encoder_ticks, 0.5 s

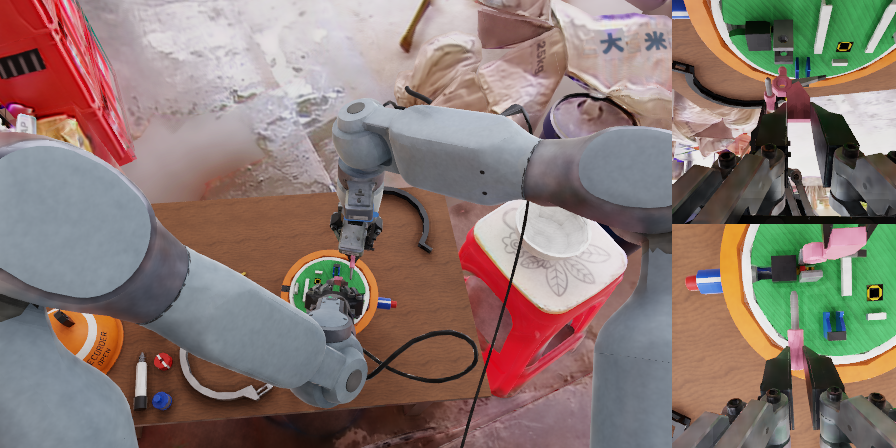R joints -135 -76 85 74 26 32 -70, 479 -30 584, -20 5 -98, 19 98 1, 9. L joints 111 88 -69 -131 11 35 40, 419 4 618, 66 -12 -74, 19 98 1, 14. Camera 103 31 1381, 50 -4 -87, -8 -100 0
513,1180,3021,2889,2345,2413,1249,9,3307,3049,1262,561,2167,2441,2508,14

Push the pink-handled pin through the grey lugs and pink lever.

503,1173,3026,2884,2339,2405,1250,0,3330,3057,1277,567,2180,2457,2501,0
